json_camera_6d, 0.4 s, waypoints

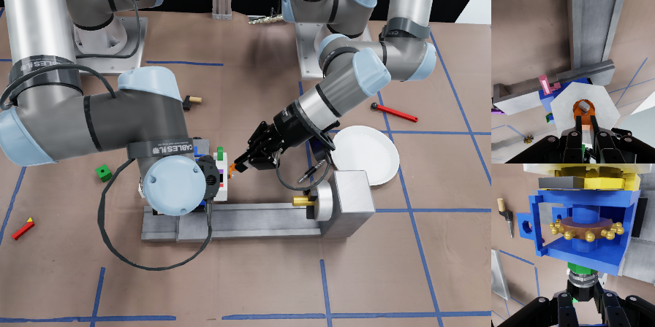R -187 30 726, -33 0 95, 1 100 0, 27. L -8 1 723, -74 54 41, 6 65 -75, 12. Camera 792, 5 -49 -87
{"right": {"position": [-0.187, 0.030, 0.726], "rotation": [0.946, -0.012, 0.325, 0.012, 1.000, 0.003], "gripper": 0.027}, "left": {"position": [-0.008, 0.001, 0.723], "rotation": [0.673, 0.531, 0.515, 0.061, 0.655, -0.753], "gripper": 0.012}}

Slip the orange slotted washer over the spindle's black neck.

{"right": {"position": [-0.187, 0.030, 0.726], "rotation": [0.946, -0.012, 0.325, 0.012, 1.000, 0.003], "gripper": 0.000}, "left": {"position": [-0.009, 0.006, 0.728], "rotation": [0.674, 0.530, 0.515, 0.061, 0.654, -0.754], "gripper": 0.000}}
